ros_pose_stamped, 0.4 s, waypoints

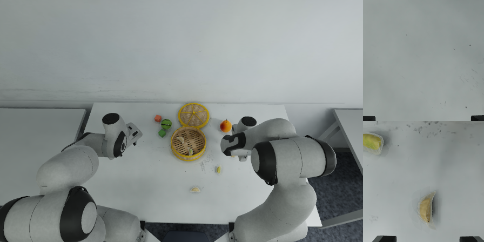R 437 -286 96, 0 0 -100, 99 11 0, 51. L 369 313 214, 1 0 -100, 72 -70 1, 78. Camera -115 1 1185, 56 3 -83, 2 -100 -2
right_pose: {position: {x: 0.4372, y: -0.2864, z: 0.0960}, orientation: {x: -0.666, y: -0.746, z: 0.001, w: 0.000}}
right_gripper: {position: 0.0506}
left_pose: {position: {x: 0.3691, y: 0.3129, z: 0.2144}, orientation: {x: 0.921, y: 0.389, z: 0.004, w: 0.003}}
left_gripper: {position: 0.0780}

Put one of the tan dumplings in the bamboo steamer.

right_pose: {position: {x: 0.4355, y: -0.2865, z: 0.0990}, orientation: {x: -0.666, y: -0.746, z: -0.001, w: 0.000}}
right_gripper: {position: 0.0522}
left_pose: {position: {x: 0.3713, y: 0.3126, z: 0.2113}, orientation: {x: 0.920, y: 0.393, z: 0.000, w: 0.001}}
